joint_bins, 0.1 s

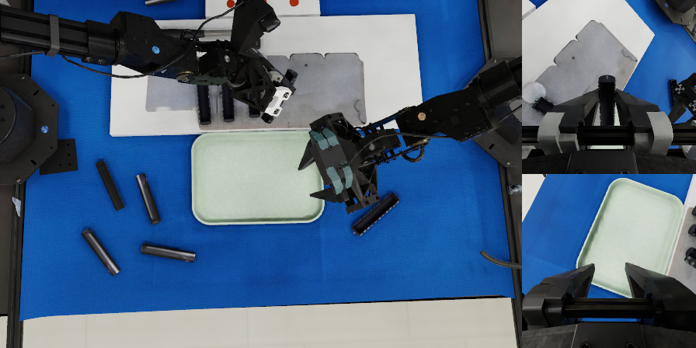R joints 17 0 44 0 6 -3, -122 -76 89, -19 63 -75, 94 34 5, 42. L joints 4 13 26 -1 5 -38, 39 -40 102, 7 -72 -69, -75 -50 44, 18. Camera -268 10 925, 19 -1 -98, -4 -100 0

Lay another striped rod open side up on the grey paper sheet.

133 129 123 124 146 131 171 129 132 120 131 141 117 15
